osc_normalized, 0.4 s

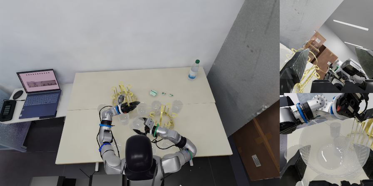R 252 13 200, 45 87 -20, 88 -46 -6, 75. L 347 8 278, 0 -92 39, -70 28 65, 81. Camera -129 -6 1128, 55 -1 -83, -6 -100 -3

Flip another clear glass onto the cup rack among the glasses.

[0.013, -0.224, 0.168, 0.152, -0.109, -0.073, -0.43, -0.026, -0.071, 0.001, -0.101, 0.067, -0.063, -1.00]
